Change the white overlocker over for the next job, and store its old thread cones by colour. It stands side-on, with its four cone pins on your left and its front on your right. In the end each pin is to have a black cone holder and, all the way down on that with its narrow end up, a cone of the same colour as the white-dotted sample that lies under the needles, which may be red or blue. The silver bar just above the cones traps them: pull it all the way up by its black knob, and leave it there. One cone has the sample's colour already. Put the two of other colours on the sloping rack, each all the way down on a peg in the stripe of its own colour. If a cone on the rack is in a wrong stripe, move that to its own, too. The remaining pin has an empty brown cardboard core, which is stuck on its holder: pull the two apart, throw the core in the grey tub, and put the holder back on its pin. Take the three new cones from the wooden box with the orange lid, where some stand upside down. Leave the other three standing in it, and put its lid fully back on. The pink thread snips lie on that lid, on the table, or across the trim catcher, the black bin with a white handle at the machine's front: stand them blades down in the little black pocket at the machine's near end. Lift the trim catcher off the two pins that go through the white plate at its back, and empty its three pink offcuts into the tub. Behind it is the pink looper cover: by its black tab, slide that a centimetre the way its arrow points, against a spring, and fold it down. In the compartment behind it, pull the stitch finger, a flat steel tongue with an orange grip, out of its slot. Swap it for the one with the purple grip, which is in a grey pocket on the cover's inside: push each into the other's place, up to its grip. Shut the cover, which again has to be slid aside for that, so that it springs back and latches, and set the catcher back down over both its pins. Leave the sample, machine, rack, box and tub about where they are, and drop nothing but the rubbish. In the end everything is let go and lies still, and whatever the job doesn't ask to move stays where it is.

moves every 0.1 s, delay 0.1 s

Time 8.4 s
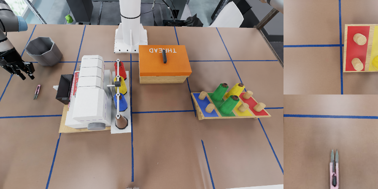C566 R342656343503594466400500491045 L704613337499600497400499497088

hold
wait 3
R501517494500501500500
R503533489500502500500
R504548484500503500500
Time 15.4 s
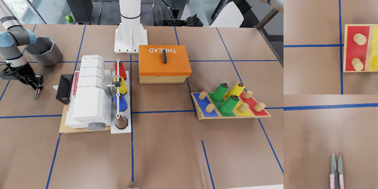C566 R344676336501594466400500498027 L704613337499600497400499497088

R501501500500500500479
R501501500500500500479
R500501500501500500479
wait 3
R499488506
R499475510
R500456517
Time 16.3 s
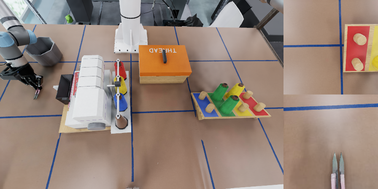C566 R345675336501594465400500498021 L704613337499600497400499497088

R500441522500501499490
R512436522496513493490
R523435522493524487490
R535442518490535481490
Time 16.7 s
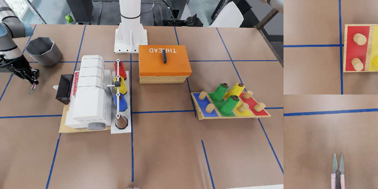C566 R346663341502594465400502501021 L704613337499600497400499497088

R544450515489542477490
R548456512488546474490
R551459510488547472490
R552461509488548470490
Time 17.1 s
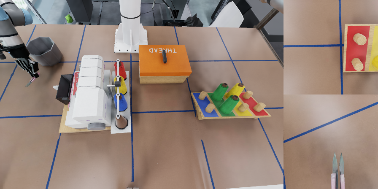C566 R355651344505590456407521532021 L704613337499600497400499497088

R553462509488547468490
R553462509488547466490
R553463509489546465490
R553463510489544463490
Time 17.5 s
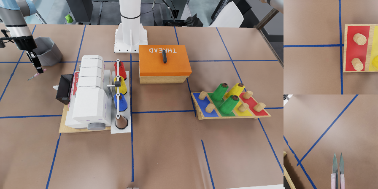C566 R368642347507583444435546561021 L704613337499600497400499497088

R553463510489543462490
R553463510489542461490
R552462509489541460490
R552462509489540458490
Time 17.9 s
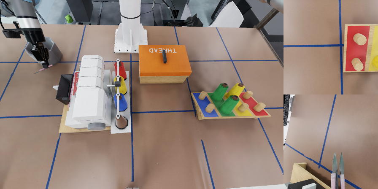C566 R381634349509574434478566572021 L704613337499600497400499497088

R553462509489539457490
R554462509489538456490
R554462509490537455490
R554462509490536454490
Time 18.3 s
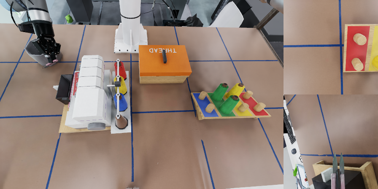C566 R393626351509564424526572564021 L704613337499600497400499497088

R554462509490534453490
R554462509490532452490
R553462510489530451490
R553463509489529450490
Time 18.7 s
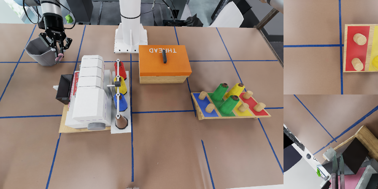C566 R406617353509554416568558545021 L704613337499600497400499497088

R553464509489527449490
R550471505490525451490
R547479503490523454490
R537495497492518464490
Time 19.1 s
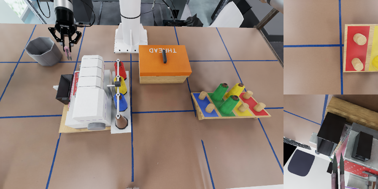C566 R419609355508542410594527521021 L704613337499600497400499497088

R527510492494513473490
R517514492496508484490
R509512492498505491490
R504507494499502495490
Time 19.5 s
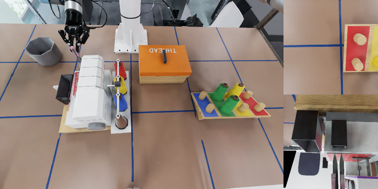C566 R427610354507535407600503508021 L704613337499600497400499497088

R501503496
R500501497
hold
hold
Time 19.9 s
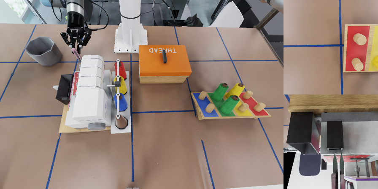C566 R428611353507535406600500507021 L704613337499600497400499497088

hold
hold
hold
hold
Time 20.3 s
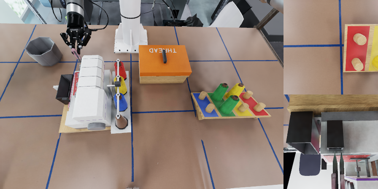C566 R427611353507535406600500507021 L704613337499600497400499497088

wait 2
R500498496499500501490
R501497490498499502490
R501497486497499503490
R501497483496499503490
R501498486497499502490
R500498490
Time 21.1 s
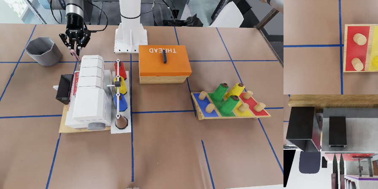C566 R427611350507533406600502508021 L704613337499600497400499497088

R500504494
R500509497
R501515499
R501518500
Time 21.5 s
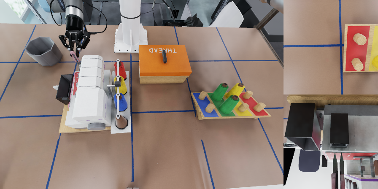C566 R427611348507532405600503508021 L704613337499600497400499497088

R501522500
R501524500
R501526500
R501528500
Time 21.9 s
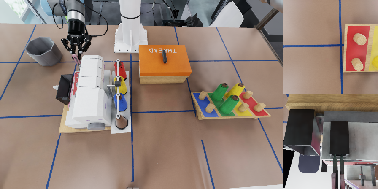C566 R427616348507532405600503508021 L704613337499600497400499497088

R501530500
R501531500
R501524500
R501516499
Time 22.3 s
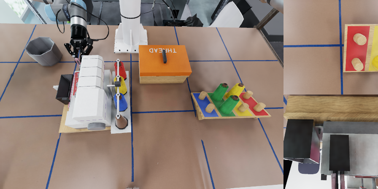C566 R427623348507531405600503508021 L704613337499600497400499497088

R501511500
R500510501
R500509502
R500509502
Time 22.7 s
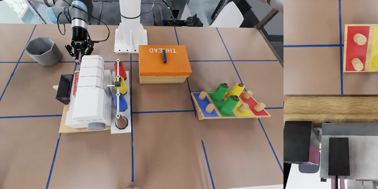C566 R427624347507530405600502508021 L704613337499600497400499497088

R500509502
R500509502
R500509502
R500509502
R500509502
R500509502
R500509502
R500500503
R500492503
R500484503
R500475502
R501469501
R501467501
